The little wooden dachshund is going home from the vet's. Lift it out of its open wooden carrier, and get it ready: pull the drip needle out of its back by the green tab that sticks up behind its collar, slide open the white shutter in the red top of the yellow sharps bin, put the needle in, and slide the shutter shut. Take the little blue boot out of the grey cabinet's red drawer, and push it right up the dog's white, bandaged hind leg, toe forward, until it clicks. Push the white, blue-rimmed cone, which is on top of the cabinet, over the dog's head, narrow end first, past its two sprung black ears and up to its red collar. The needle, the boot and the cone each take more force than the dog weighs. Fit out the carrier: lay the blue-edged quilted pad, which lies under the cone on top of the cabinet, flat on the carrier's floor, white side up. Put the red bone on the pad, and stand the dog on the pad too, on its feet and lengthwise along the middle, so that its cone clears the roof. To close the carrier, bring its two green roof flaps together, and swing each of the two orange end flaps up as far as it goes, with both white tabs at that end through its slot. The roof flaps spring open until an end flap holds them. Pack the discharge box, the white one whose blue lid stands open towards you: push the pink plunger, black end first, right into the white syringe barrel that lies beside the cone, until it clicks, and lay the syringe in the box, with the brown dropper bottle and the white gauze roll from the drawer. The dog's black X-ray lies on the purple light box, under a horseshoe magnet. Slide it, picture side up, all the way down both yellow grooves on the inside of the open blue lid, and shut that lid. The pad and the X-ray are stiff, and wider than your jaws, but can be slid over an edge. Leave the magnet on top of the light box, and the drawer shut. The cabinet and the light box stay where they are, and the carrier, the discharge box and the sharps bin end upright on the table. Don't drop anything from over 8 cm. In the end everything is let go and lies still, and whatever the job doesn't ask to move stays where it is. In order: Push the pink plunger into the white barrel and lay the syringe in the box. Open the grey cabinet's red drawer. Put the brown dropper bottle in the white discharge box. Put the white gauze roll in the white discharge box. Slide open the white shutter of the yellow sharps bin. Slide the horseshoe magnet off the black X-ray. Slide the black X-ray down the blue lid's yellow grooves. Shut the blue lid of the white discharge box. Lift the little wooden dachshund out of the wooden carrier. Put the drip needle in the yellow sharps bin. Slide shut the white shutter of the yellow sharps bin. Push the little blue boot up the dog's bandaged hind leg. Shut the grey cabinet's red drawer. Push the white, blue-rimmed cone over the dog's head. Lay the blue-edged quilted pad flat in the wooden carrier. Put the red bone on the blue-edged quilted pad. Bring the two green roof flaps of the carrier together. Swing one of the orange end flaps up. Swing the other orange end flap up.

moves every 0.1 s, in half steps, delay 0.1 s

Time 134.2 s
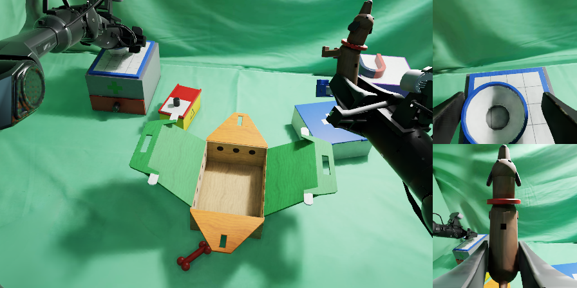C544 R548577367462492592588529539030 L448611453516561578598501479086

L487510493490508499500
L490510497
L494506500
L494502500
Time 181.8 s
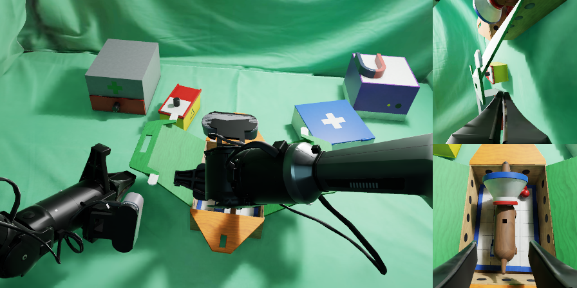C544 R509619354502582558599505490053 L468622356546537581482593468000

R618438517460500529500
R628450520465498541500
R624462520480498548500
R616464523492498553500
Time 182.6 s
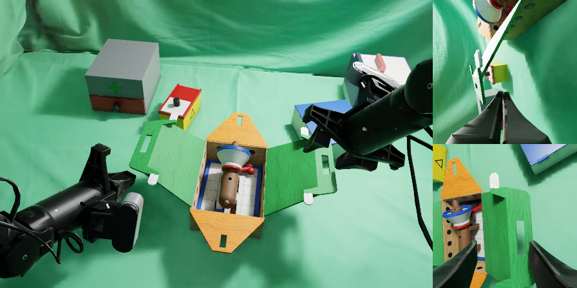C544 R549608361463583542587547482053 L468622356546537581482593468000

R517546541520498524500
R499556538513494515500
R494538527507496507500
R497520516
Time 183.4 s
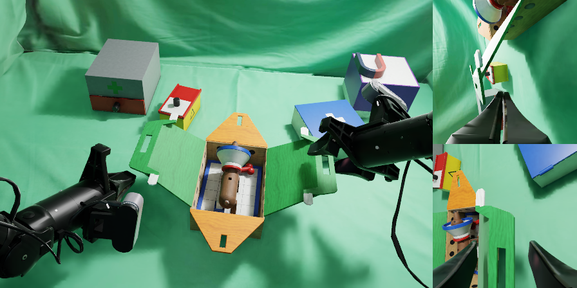C544 R550616366452574547581558490053 L468622357546537581482593468000

R502502506
R502498504
hold
hold
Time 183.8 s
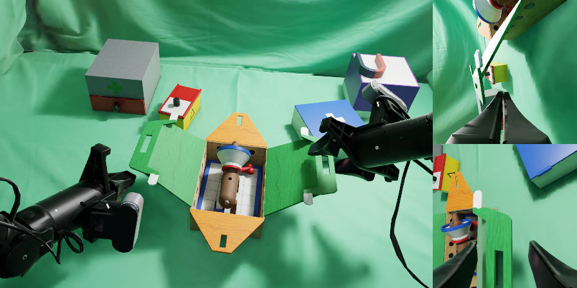C544 R550617366452574547581558489053 L468622357546537581482593468000

hold
L509502511
L516504523
R484498505 L522484522500504500500
R471496508 L525466516500510502500
R463478509504502500500 L534452503498518502500
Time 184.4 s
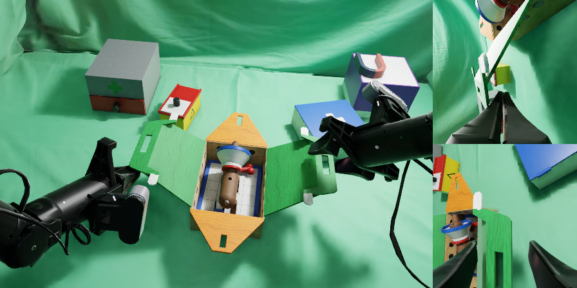C544 R549616367453574548580558489053 L471619361547536581483593468000

R458460505506504500500 L544444492496522502500
R452442504510506495500 L553444486498524502500
R448428504513506493500 L559448483498526502500
R438428505515508491506 L567458483498526502500
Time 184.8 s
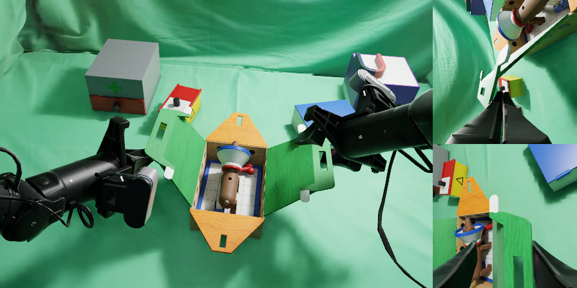C544 R542610369456573551581557488053 L478610360557537574479593470000

R434434505515508489506 L573464480498526502500
R430446506515508487506 L579476480500526502500
R430454506515508487500 L579488480500526502500
R426464508515506483505 L575502480498524504500
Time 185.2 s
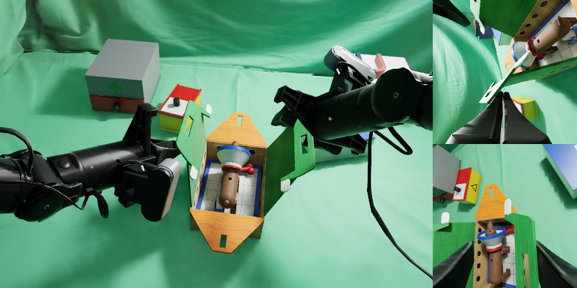C544 R531602369464573558585552488062 L491605357567536565475593474000

R421476510512506479500 L569510480498522504500
R418492509512508471505 L559514481500520502500
R420504508511508465500 L551516484500518502500
R442526507506508451500 L533508487502512500500
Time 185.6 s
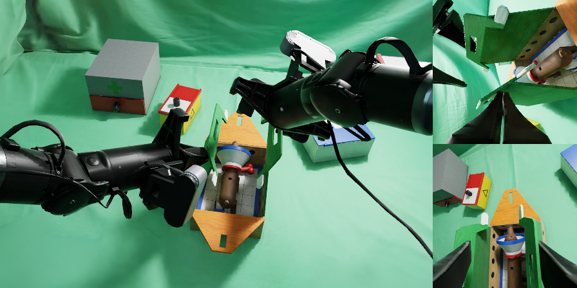C544 R517599372475573564591540489068 L500607355573538557471592475000

R462542507501506438500 L519502492504508500500
R486540503497504438482 L509498493504506502500
R500532500495504442482 L506496496
R506514498499502460460 L506496496
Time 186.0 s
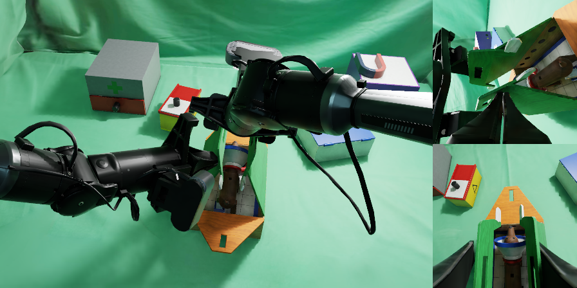C544 R511606373500578563599511487051 L502608355574538555471593476000

R508502497500500478460 L506498496
R506494498501500490463 L504498496
R502490498504498494482
R502490498504500496494
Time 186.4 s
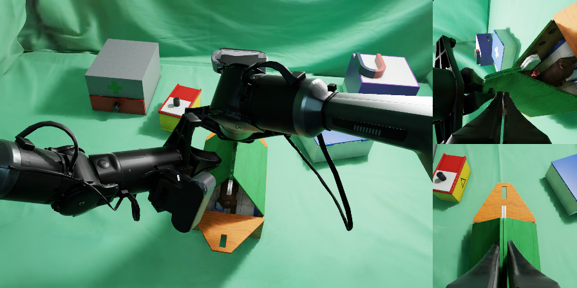C544 R512608373506578562599502488007 L503608354575538555470593477000

R500490500504500498494
R500490500504500498494
R502498500
R502504500
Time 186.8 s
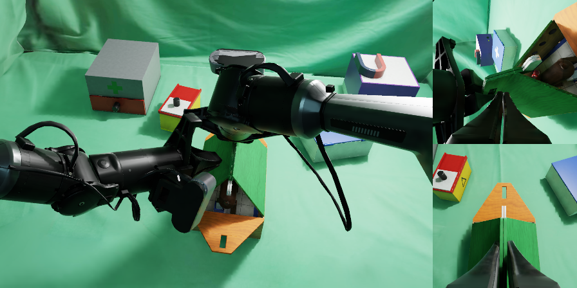C544 R511607372507578563599501488007 L503608354575538554470593478000

R502506502
R502504502
R504504502
R504506502
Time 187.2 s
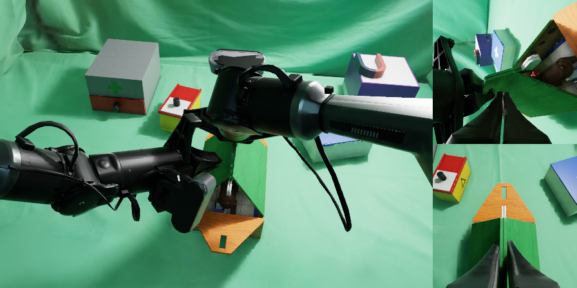C544 R511607372507577563599501488007 L503608354575538554469593478000

R504506502
R504506502
R504504500
R502504500
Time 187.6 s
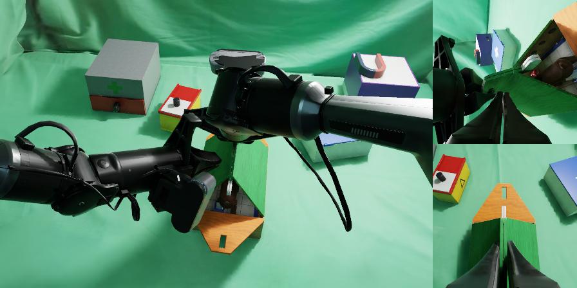C544 R512607372507577563599501487007 L503608354575538555469593478000

R502504500
R502504500
hold
hold
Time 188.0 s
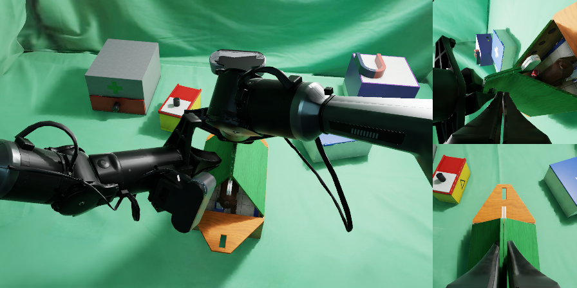C544 R512608373507577564599501487007 L503608354575538555469593478000

hold
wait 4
L481494486
L462486473
L458518447492504503500
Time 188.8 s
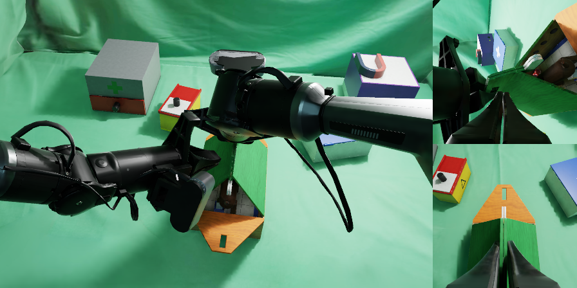C544 R512608373507577564599501488007 L501605352576536555470593479000

L460558431487508507500
L469592418483512511500
L475602412485514511500
L487600413491518509500
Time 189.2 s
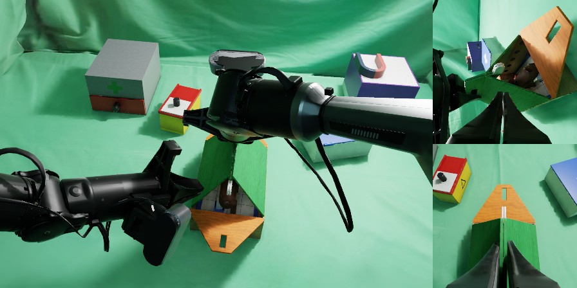C544 R512608373507577564599501488007 L496616340576545547463590475000

L493600418495520508500
L511578443499518508500
L527556464500516506500
L523530486502508504500
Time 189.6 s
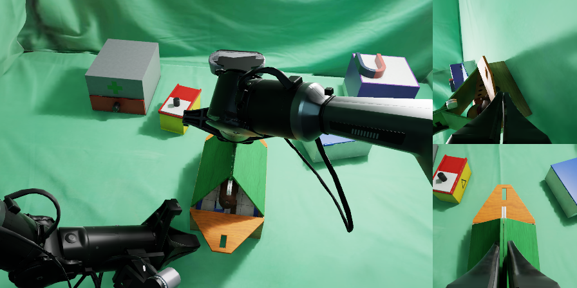C544 R511608373507577564599501488007 L497630328579550536455586478000

L510514495
L502504502
L500502504
L500502504
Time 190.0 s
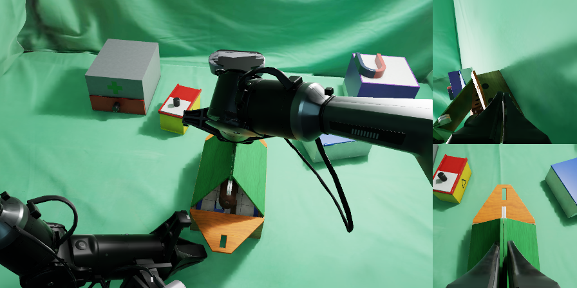C544 R511608373507577564599501488007 L499632328579551535453586480000

hold
hold
hold
hold
